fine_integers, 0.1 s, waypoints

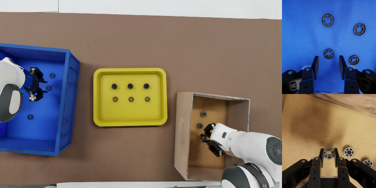R 325 -315 49, -6 19 -98, 97 22 -1, 25. L 553 398 48, -1 0 -100, 100 2 -1, 40. Camera 457 2 862, 8 -4 -100, 0 -100 4
32460,-31546,4946,-18569,-23233,-1660,2543,55271,39844,4761,-21922,-22440,83,4002

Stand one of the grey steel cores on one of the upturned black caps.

32460,-31546,13946,-18954,-23065,-1780,22,55194,39776,4819,-21919,-22450,87,4044
